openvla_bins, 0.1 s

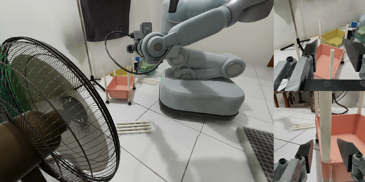R -33 -195 1265, -19 61 -77, -98 -11 16, 39. L -32 -243 683, -33 -29 90, 94 -17 29, 40. Camera 657, 0 -87 -50

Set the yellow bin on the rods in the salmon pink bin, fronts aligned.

128 124 133 128 128 128 101 128 128 128 128 128 128 101
